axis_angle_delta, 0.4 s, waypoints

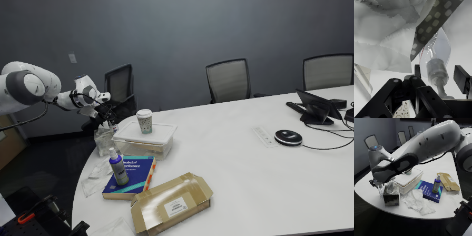R 721 424 129, 26 -1 -97, 1 100 -1, 50. Camera 123 -544 644, 72 52 -46, 54 -84 -11

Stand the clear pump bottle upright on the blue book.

position: -0.1 0.2 -0.1; rotation: 0.80 0.44 0.40 0.6; gripper: 4.6
